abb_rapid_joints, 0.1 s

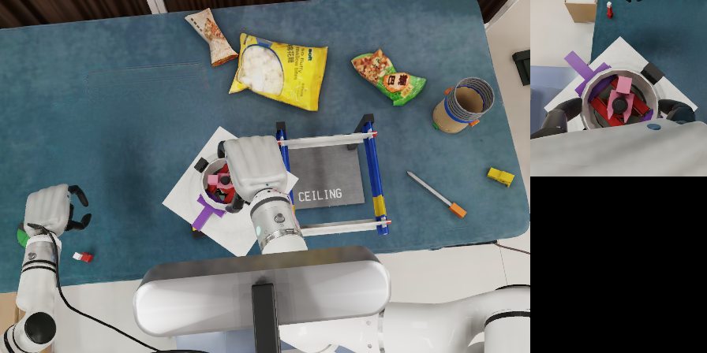R joints 136 -42 14 -112 78 62 -58, 365 38 388, -4 49 -87, 100 6 -1, 82, tips -2 82 136, -11 153 147, -18 69 92, -34 75 80, -50 77 69. L joints -32 -46 -15 -121 29 51 32, 388 351 169, 7 -41 -91, 99 15 0, 16, tips -2 100 114, 17 118 144, 21 69 88, 37 74 78, 53 78 69. Camera 199 -6 1119, 22 -3 -97, -11 -99 0
T_ROB_R: MoveAbsJ [135.6,-41.8,14.2,-112.3,77.5,61.6,-58.2], vmax, fine, tool0;
T_ROB_R: g_MoveTo 81.7;
T_ROB_R: Set_thumb [-1.6,81.9,135.7];
T_ROB_R: Set_index [-11.0,153.3,146.8];
T_ROB_R: Set_middle [-17.9,69.4,92.4];
T_ROB_R: Set_ring [-34.4,74.8,80.5];
T_ROB_R: Set_little [-50.5,76.9,68.9];
T_ROB_L: MoveAbsJ [-31.7,-46.3,-15.2,-120.8,28.6,51.5,32.2], vmax, fine, tool0;
T_ROB_L: g_MoveTo 16.3;
T_ROB_L: Set_thumb [-2.3,99.8,114.2];
T_ROB_L: Set_index [16.5,117.6,144.3];
T_ROB_L: Set_middle [20.5,68.8,87.7];
T_ROB_L: Set_ring [37.1,73.9,77.9];
T_ROB_L: Set_little [53.2,77.6,69.1];

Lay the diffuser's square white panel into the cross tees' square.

T_ROB_R: MoveAbsJ [137.2,-38.4,14.8,-110.7,84.7,67.2,-60.5], vmax, fine, tool0;
T_ROB_R: g_MoveTo 35.1;
T_ROB_R: Set_thumb [-1.6,81.8,135.7];
T_ROB_R: Set_index [-11.1,153.0,146.8];
T_ROB_L: g_MoveTo 21.3;
T_ROB_L: Set_thumb [-2.4,99.9,114.0];
T_ROB_L: Set_index [16.5,117.1,144.1];
T_ROB_L: Set_middle [20.5,68.8,87.6];
